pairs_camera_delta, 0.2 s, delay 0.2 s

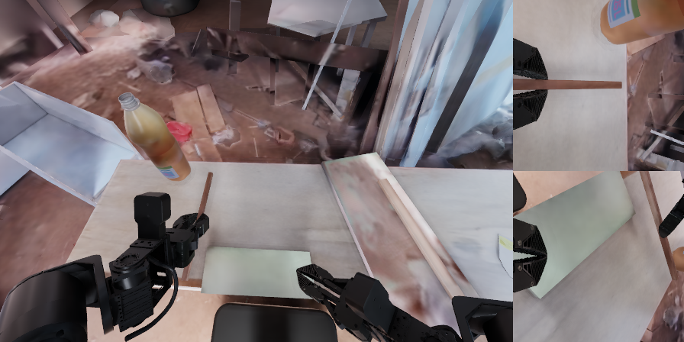R 107 244 467, -55 -2 84, 62 -68 39, 0. L -155 125 528, 10 -20 98, 99 5 -9, 13. Camera 560, -6 -55 -83

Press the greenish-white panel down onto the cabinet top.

R: position x=-31 y=-16 z=-6 rotation rx=-6.6 ry=+10.0 rz=-9.0 | L: position x=+0 y=+0 z=+0 grip=-13
